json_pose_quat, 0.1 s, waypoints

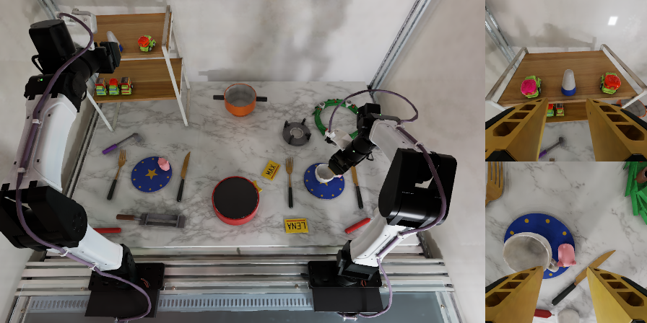R 333 -346 72, 13 9 -99, 62 -78 1, 55. L 500 343 389, 94 -1 -33, -1 -100 -1, 47. Camera -109 -6 850, 50 -1 -86, -1 -100 1
{"right": {"position": [0.333, -0.346, 0.072], "rotation": [0.021, -0.942, -0.327, -0.075], "gripper": 0.055}, "left": {"position": [0.500, 0.343, 0.389], "rotation": [0.001, -0.815, 0.008, -0.579], "gripper": 0.047}}

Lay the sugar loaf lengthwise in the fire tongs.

{"right": {"position": [0.334, -0.346, 0.073], "rotation": [0.019, -0.941, -0.328, -0.076], "gripper": 0.056}, "left": {"position": [0.511, 0.342, 0.379], "rotation": [-0.006, -0.819, 0.013, -0.573], "gripper": 0.048}}
